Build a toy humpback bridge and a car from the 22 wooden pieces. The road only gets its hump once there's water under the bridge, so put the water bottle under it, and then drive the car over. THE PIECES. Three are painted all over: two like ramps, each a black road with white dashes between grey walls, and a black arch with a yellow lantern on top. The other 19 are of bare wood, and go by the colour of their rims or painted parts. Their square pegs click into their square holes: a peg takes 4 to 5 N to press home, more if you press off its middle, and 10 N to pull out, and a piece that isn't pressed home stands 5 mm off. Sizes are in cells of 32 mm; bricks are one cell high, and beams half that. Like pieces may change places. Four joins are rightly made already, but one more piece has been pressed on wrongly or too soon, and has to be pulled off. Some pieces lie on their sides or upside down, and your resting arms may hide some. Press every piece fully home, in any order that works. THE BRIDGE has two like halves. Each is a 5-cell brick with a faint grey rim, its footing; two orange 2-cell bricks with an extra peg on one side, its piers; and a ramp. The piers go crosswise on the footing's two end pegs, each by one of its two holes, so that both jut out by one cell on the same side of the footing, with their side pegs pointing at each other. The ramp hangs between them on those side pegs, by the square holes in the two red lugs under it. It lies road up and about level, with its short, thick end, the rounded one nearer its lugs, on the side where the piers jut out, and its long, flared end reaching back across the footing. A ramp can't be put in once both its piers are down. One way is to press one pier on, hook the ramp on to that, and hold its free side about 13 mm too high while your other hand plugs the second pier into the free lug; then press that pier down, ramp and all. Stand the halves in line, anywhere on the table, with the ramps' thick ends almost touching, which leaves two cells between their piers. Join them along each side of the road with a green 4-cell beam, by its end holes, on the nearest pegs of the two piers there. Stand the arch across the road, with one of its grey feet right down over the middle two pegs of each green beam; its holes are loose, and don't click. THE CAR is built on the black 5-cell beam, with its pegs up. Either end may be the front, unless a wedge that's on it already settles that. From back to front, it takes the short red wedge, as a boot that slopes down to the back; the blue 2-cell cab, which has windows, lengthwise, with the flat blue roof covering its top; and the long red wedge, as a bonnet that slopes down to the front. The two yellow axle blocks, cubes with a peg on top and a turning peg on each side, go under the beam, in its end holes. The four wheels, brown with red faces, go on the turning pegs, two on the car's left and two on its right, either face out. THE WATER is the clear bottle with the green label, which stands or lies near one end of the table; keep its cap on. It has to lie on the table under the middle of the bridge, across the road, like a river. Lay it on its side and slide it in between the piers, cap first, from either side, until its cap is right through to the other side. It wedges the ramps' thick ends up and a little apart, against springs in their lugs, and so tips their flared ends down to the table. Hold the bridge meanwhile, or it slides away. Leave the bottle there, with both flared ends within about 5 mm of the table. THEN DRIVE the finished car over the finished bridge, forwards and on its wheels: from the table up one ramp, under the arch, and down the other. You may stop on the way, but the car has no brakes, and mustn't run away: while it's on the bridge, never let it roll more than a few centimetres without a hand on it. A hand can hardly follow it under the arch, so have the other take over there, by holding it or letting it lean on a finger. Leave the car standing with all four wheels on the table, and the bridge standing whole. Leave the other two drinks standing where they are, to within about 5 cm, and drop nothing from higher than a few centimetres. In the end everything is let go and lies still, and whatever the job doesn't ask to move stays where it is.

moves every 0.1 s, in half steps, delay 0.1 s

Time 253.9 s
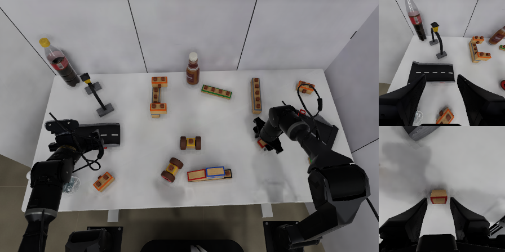C565 R572710332501600500547500412051 L421669325491569572599502510068

R503512497
R503510497
R503508497
R503508497
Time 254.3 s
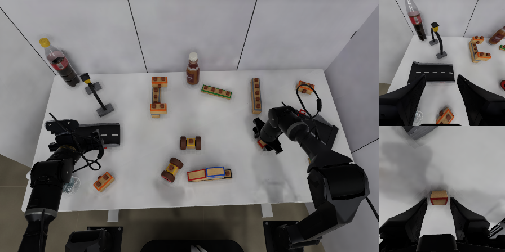C565 R572711332501600500547500412051 L421669325491569572599502510068

R503508497
R503508497
R503508497
R503506497
R501504497
hold
R502502499499500498468
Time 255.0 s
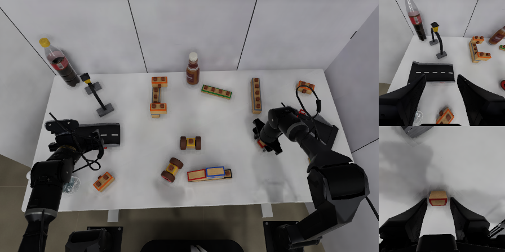C565 R572712332501600500547500412051 L421669325491569572599502510068

R502500499499500498468
R502500499499500498481
R502500499502500499489
R503500501502500499489
